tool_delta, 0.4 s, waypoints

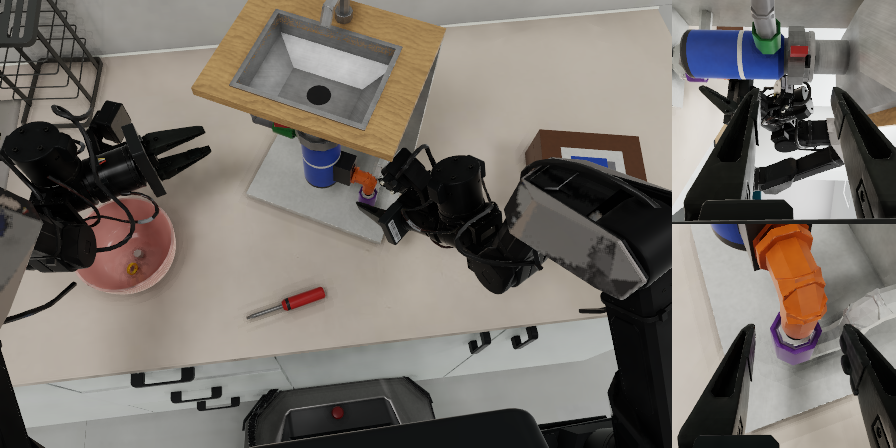R 61 697 367, -66 49 57, 66 0 75, 48. L -183 570 376, 90 3 44, 2 -100 2, 37. Camera 763, 0 91 42, 100 0 0

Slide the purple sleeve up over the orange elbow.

R497499514500499500501 L500500500500500500501
